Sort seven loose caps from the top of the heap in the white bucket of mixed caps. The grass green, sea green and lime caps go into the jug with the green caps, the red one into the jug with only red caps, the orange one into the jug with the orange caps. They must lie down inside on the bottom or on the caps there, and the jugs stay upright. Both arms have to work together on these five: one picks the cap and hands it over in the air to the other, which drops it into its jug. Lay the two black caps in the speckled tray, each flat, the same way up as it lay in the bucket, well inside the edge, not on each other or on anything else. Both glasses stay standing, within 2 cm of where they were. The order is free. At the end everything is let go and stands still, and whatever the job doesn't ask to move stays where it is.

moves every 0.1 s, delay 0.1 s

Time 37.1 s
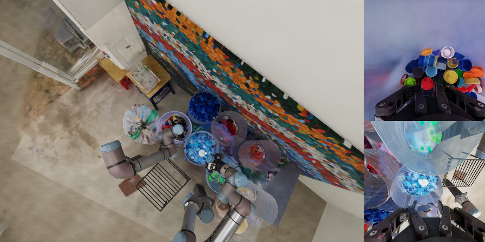C585 R542798207455585528436491424061 L490874257500600500403500524033

R482502518503495504500 L501480500
R482502519503495505500 L501476501
R482502519503495505500 L501474501
R482502519503495505500 L501473501
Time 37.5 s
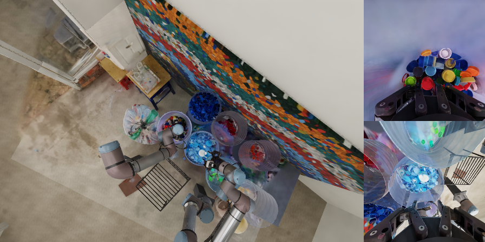C585 R538799212451582529439491421061 L490871257499600500403500524034

R482501519503496505500 L501473501
R483501517503496504500 L500474501
R483501517503496504500 L500474501500500499490
R482501517503496504500 L500474502499500497490
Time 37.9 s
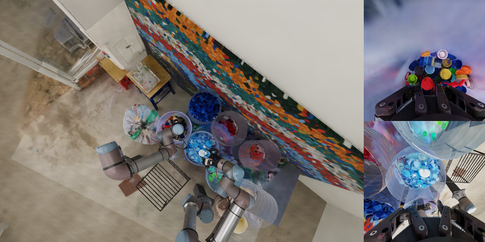C585 R534799216447580529442491419061 L490865257499600500403500524034

R482502518503496504500 L500473502499500496490
R482502519503495504500 L500473502499500495490
R482502519503495504500 L500472502499500495490
R482501519503495505500 L499472502499500495490
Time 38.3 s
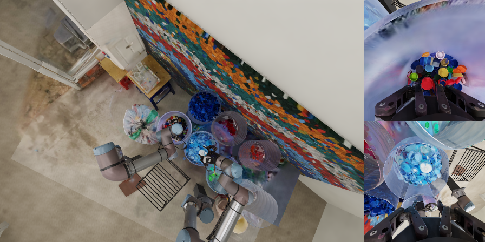C585 R530799220443577529445491417061 L490859258502600499403502523034

R481501519503495505500 L499472502499500495490
R482501517503496504500 L499474501499500495490
R482502517503496504500 L500474501498500493490
R482502517503496504500 L500474501498501491490
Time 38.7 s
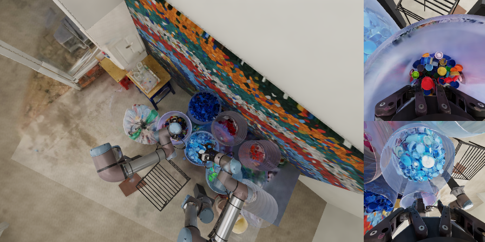C585 R526799225439574529449491415061 L490854258506600498403506523034

R482502518503496504500 L500473502498501490490
R482502518503496505500 L500473502497500489490
R483501518503496504500 L499475502497500489490
R483501518503496505500 L499475501497500488490
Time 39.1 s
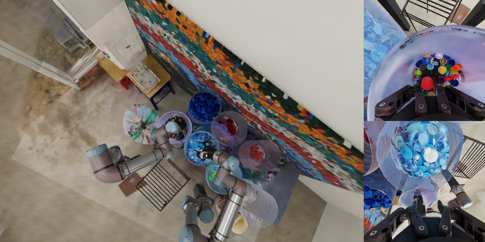C585 R523800228437572529451492413061 L490848258512599497404513524034

R482501518503495504500 L499474501497500487490
R482502518503495504500 L499474501497500486490
R481502518503495504500 L499473501497500486490
R482502517503496504500 L499474501497500486490
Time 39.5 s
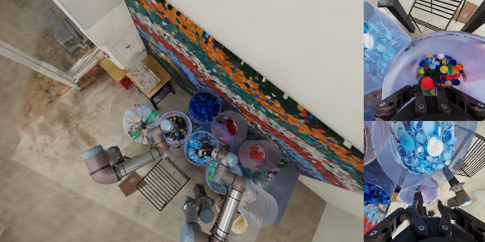C585 R518800233433568528455493411061 L490842258524597494406524523034

R482502518503496505500 L499474501497500486490
R482502518503496505500 L500474502497500486490
R482501518503495505500 L500473502497500486490
R482501518503495504500 L499474502497500486490
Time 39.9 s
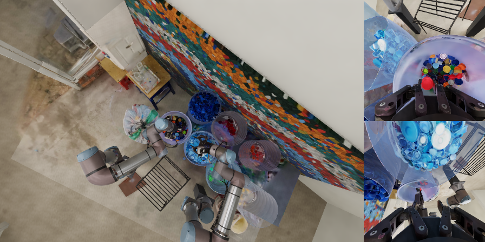C585 R515800237430565528458493410061 L490837259533594492409534522034

R482501518503495504500 L499474501497500486490
R482502518503496504500 L499473501497500486490
R482502518503496504500 L499473501497500486490
R482502517503496504500 L499474501497500486490
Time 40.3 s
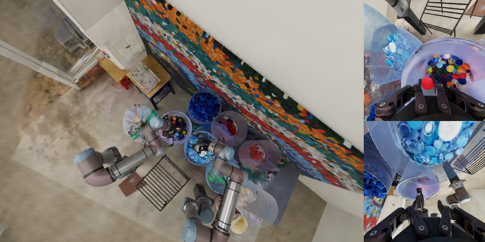C585 R510800242426562527462494408061 L490830259545589489414546521033

R482502517503496505500 L499474501497500486490
R482502517503496505500 L499473502497500486490
R482502518503495505500 L499473502497500486490
R482502518503495505500 L499473502497500486490
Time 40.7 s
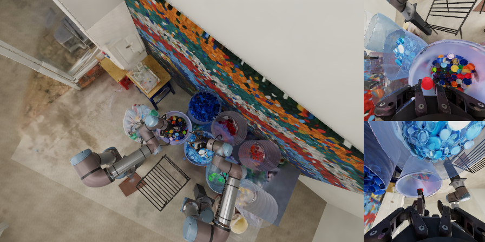C585 R506800246423558526465495406061 L490824259555583487420556519034

R482502518503495504500 L499474501497501486490
R485501515503496503500 L498473501497501486490
R487501512502497503500 L498473501497501487490
R490501509502498502500 L498473501497500487490
